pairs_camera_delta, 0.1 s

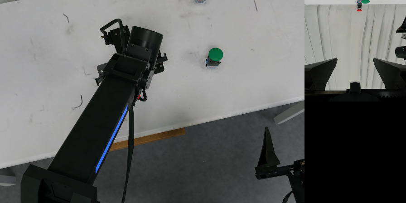R 273 56 582, -17 -93 32, -99 16 -4, 84. L -59 -88 745, -15 -20 97, -94 32 -9, 76. Camera 817, 0 -30 -95

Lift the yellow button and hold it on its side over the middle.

L: position x=+1 y=+1 z=+12 rotation rx=-5.3 ry=+0.6 rz=-0.6 grip=-1
